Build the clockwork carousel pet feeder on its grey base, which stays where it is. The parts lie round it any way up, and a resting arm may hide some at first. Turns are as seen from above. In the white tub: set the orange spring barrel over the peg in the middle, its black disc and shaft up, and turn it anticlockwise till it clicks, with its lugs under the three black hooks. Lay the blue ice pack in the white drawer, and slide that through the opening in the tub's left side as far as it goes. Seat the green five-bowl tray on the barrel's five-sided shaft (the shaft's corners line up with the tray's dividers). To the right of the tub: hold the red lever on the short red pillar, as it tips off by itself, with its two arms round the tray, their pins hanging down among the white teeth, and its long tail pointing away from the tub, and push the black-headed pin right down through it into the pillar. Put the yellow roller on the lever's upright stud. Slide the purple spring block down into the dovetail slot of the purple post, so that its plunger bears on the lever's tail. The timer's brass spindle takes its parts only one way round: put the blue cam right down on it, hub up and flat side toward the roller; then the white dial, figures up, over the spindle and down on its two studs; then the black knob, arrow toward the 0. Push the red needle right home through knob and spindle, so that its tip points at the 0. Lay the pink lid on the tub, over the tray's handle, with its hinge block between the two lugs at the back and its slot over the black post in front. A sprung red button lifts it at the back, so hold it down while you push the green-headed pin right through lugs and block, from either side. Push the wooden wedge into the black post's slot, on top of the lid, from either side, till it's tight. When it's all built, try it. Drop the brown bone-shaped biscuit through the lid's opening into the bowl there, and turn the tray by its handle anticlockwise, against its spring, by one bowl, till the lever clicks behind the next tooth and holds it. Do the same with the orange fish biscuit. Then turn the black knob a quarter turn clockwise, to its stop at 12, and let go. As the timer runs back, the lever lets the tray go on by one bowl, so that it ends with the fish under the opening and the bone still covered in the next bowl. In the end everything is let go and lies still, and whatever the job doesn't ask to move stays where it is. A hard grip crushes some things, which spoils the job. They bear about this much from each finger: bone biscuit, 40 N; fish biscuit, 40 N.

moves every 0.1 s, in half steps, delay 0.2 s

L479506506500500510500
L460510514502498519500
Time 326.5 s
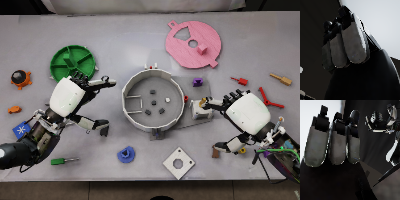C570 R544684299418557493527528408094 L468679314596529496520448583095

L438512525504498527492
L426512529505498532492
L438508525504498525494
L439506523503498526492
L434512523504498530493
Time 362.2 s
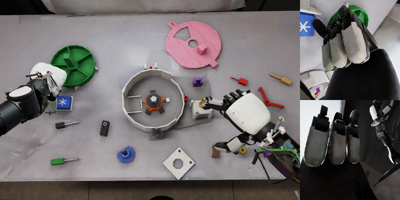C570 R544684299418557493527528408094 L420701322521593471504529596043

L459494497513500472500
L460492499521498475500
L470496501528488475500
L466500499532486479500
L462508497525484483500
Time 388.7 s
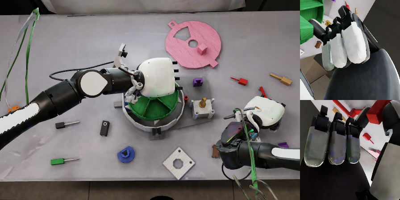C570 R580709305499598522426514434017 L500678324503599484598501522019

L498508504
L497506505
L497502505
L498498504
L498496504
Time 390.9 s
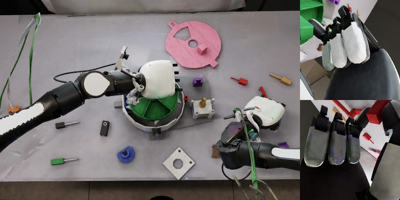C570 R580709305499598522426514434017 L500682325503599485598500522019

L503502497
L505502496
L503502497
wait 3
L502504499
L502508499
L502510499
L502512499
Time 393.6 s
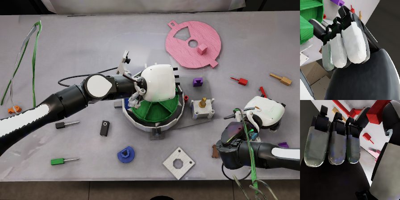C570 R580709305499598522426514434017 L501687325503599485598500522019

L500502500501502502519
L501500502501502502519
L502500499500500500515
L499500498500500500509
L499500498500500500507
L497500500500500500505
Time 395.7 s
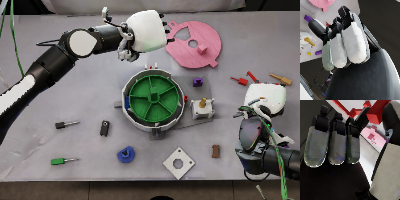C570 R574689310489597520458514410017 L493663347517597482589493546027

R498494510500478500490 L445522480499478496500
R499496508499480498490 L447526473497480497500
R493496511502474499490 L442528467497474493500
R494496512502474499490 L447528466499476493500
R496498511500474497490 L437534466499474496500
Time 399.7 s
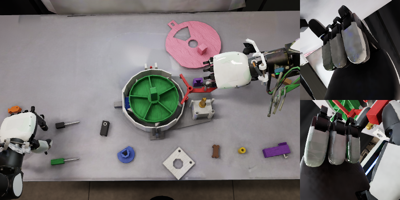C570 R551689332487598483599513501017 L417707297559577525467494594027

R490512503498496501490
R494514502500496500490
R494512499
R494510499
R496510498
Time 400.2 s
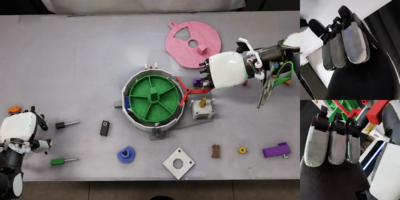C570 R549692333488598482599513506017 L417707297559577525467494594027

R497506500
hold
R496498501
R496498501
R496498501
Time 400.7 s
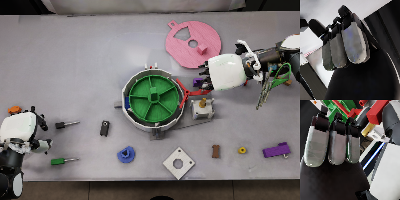C570 R549693332488598482599513506017 L417707297559577525467494594027

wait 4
R501504502 L506504511
R503508500 L512506524500504500500
R503516500 L518508532500506500500
R503520497 L517510530
R503518497 L516508523499504498500
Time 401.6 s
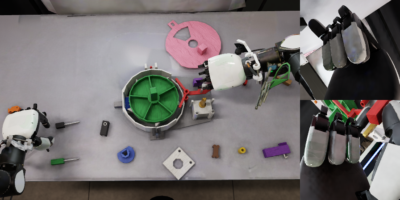C570 R549694333487598483599514506017 L418707300558577524469494595027

R502516496 L515512516
R500514497 L512514511
R502512499 L511514507
R502512499 L511514504
R502510499 L508512504
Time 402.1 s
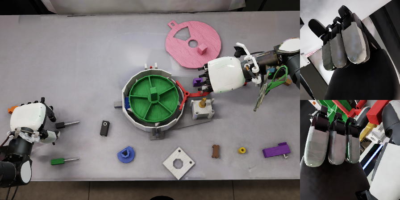C570 R549697332488598483599514506017 L421709304559577523472494596027

R500510497 L510512502
R499506498 L508512501
L506508501
L504506499
L504506499499500498470
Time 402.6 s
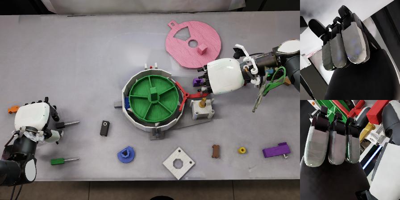C570 R549699332488598482599514506017 L423711305559578523472494596028

L504506499499500498469
L503506497499500498482
L500504497500498500489
L500504497500500500489
L500504497499500498489
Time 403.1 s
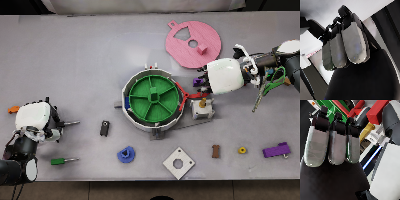C570 R549699332488598482599514506017 L423711306559577523471493596015

hold
hold
hold
hold
L502486499
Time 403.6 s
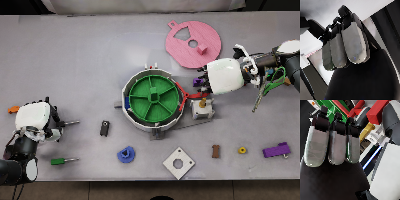C570 R549699332488598482599513506017 L423711306560577524471493595015

L502470499
L501452504497502505490
L500442513498504510490
L508440522494510515490
L512446524491514520490
L523452525490520516490
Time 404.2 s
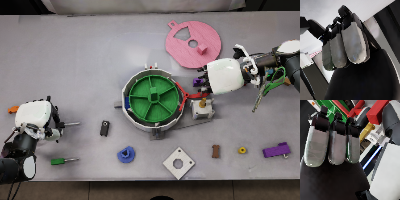C570 R549699332488598482599513506017 L424706305555583514476499597015

L528456526488522514490
L526460526490526513490
L528462526492528509490
L522466524493532511490
L520468522496532508490
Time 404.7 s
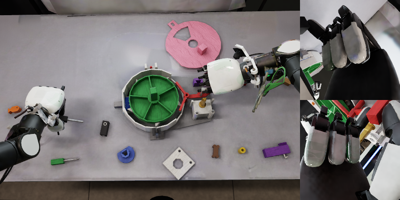C570 R549699332488598482599513506017 L431699308540591491500510600015

L518470522498532507490
L516474520498532507490
L518476519501534507490
L518478516501534507490
L517478515503536507490
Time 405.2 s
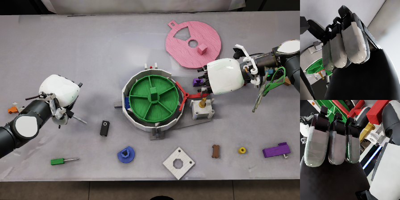C570 R549699332488598482599513506017 L436694311528593477527515595015

L517478515503534503490
L514480514505536506490
L511480517508536507490
L513482516509536505490
L514482512508534501490
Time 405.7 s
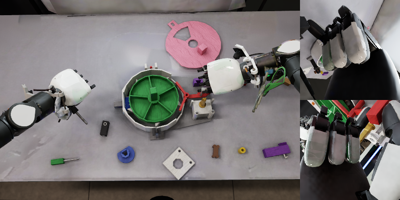C570 R549699332488598482599513506017 L441690314508596472559518579015

L516484507506532498490
L515482509507532499490
L512482511511532501490
L512484511514534502490
L510484510513532500490
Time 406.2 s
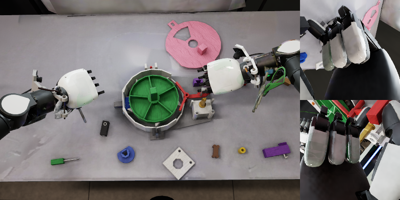C570 R549699332488598482599513506017 L445687316498598478580515558015

L510484510513532500490
L508484509516532500490
L508486509516532500490
L508488507514530499490
L508488509517530499490
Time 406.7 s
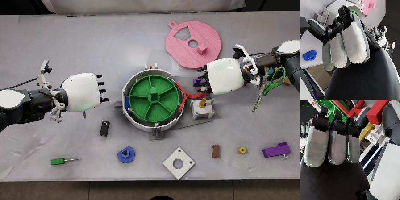C570 R549699332488598482599513506017 L449683319492599493595510531015

L508486509517530496490
L508486509517530496490
L508488509519528495490
L508488509521528494490
L509488508519528492490
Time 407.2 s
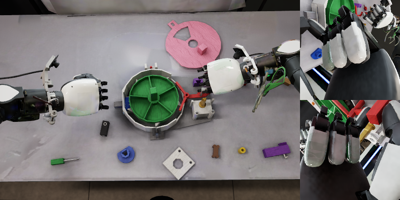C570 R549699332488598482599513506017 L454679321496599515600505500015

L508488509521528494490
L509490511521526491490
L509490511521526491490
L509490511521524488490
L509490511523524487490
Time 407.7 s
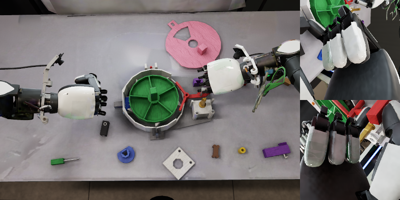C570 R549699332488598482599513506017 L457676323508594532597500476015

L510492510523522487490
L512492511524520486490
L510492510523518484490
L509494511522518482490
L506496508517514486490
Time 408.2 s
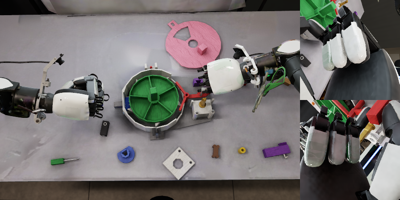C570 R549699332488598482599513506017 L461672325529582549589496454015

L505498509514510489490
L501500504506504495490
L497502505
L495500504
L494500505
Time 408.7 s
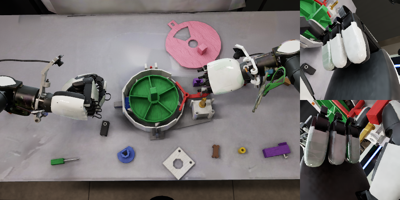C570 R549699332488598482599513506017 L464671326542572555583494444015

L493500503
L493500503
L494498505
L497500503
hold
L519502505
R501500502502498499490 L543504509502498499490
L567504513
L584508509501502494490
L575506507501502494490
L575506507
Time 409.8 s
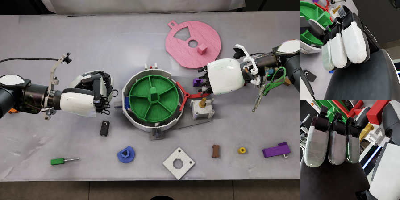C570 R550699332489598483599513507017 L472672329540572557585494447015

L579506509500502497490
L578504511
L584506509501502494490
L586506511
L580506510
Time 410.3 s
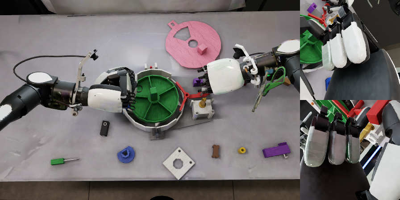C570 R549699332489598483599513507017 L488673333541570558585493448015

L583506510502502496490
L584506512
L583508510502502496490
L577506507
L569506506500502497490
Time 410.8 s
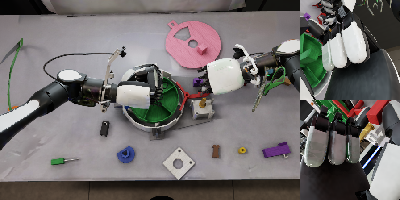C570 R549699332489598483599513507017 L505674336543569558585491448015

L559502506
L548502505500500497490
L532502502
L527502501
L525500503
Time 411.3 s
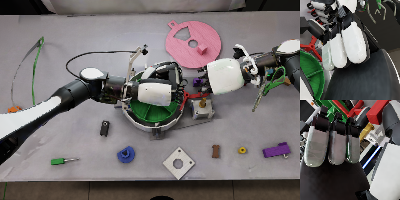C570 R549699332489598483599513507017 L516675337544568558584490447015

L522500502
L521500501
L520500502
L520500502
L520500502
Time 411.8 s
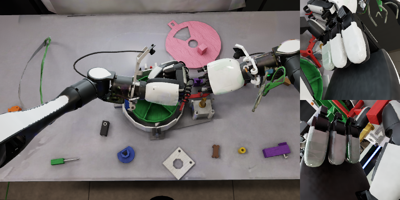C570 R549699332489598483599513507017 L521675338545568558585489448014

L513500500
L507500499
L504500499
hold
hold
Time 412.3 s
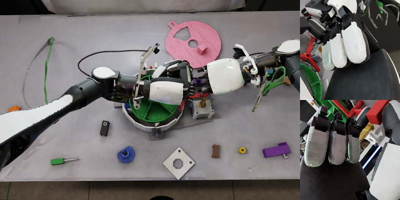C570 R549699332489598483599513507017 L523676339545568558584489448014

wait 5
L500502487
L501506476
L505508458496500501490
L507510451494502502490
L502506465
L501506473
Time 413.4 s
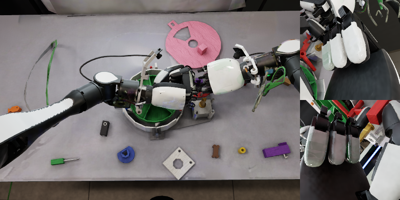C570 R549699332489598483599513507017 L525677333545569557584489447014

L501508476498500501490
L503512475
L501508482
L500510487498500501490
L501510492
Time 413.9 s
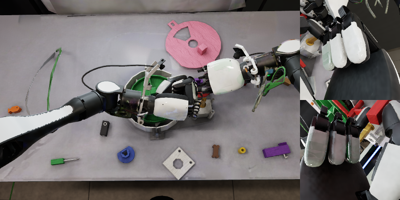C570 R549699332489598483599513507017 L526678328545569557584490446014

L502512490
L502512490
L502512493
L502512496
L500510497
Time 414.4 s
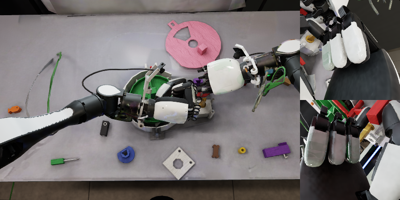C570 R549699332489598483599513507017 L526681326544570557584490447014

L500506497
hold
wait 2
L502498499497502500490
L502496499
L501496502
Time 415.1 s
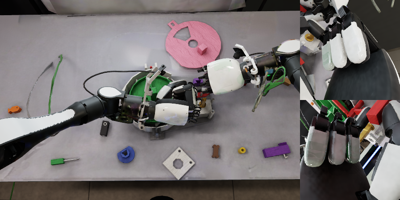C570 R549699332489598483599513507017 L526682325544571555584489447014

hold
hold
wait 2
L500504500
L500508500
L500512500
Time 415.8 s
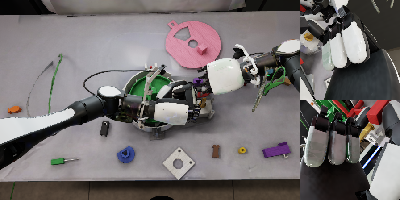C570 R549699332489598483599513507017 L526682326544571555584489447014

L502514499
L500514497
L500512497
L500508500
L502504499
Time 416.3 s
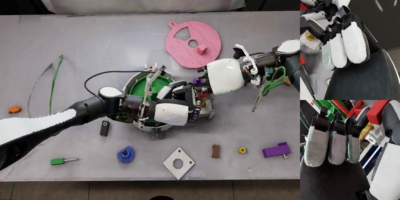C570 R550699332489598483599513507017 L526684326544570555584490446014

hold
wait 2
L502508499
L500514500
L502518499
L502518499
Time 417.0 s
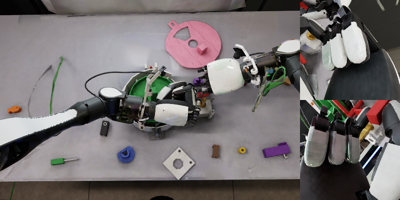C570 R550699332489598483599513507017 L526685326544570555584490446014

L502516499
L500514497
L500514497
L502512499
L502512499
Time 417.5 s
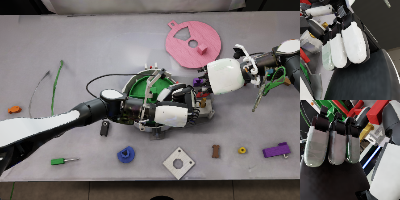C570 R550699332489598483599513507017 L526689326544570556584490446014

L502508499
L503506497
L503506497
L503506497
L503506497
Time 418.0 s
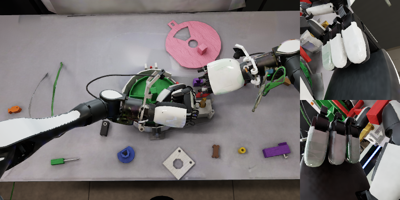C570 R550699332489598483599513507017 L526689326545570555583489446014

L503506497
L503506497
L502506499
L502504499
L502504499
L500504497
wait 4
L496502498
L496502498
L495502497
L493500498
L493500498
L493500498
L493500498
L493500498
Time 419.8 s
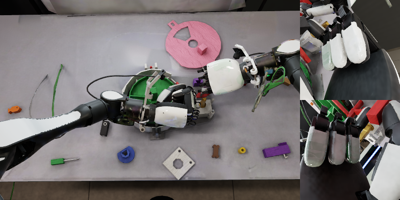C570 R549699332489598483599512507017 L526689326545570556584489447014

L492502499
L493500498
L494500499
hold
hold
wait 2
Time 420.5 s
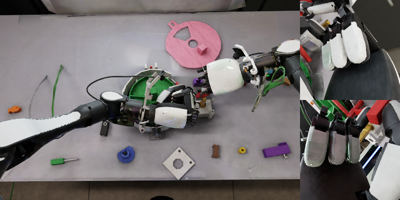C570 R549699332489598483599513507017 L526690325544570555584489447014

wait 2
L501506502
L504512502
L504512502
L504514499
L506518501
L506522501
L506524501
